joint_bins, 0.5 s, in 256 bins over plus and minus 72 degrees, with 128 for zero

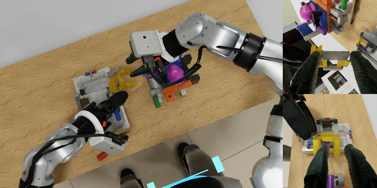R joints -93 -55 76 14 73 30 51, 329 -3 227, 8 78 -62, 99 -11 -1, 22. L joints -43 68 -21 -17 19 -40 -49, 283 56 193, 40 -76 -51, 11 60 -80, 41. Camera 85 78 951, 24 -10 -97, -38 -92 0

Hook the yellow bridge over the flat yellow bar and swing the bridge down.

130 132 128 129 128 127 124 76 128 128 128 128 128 128 128 0
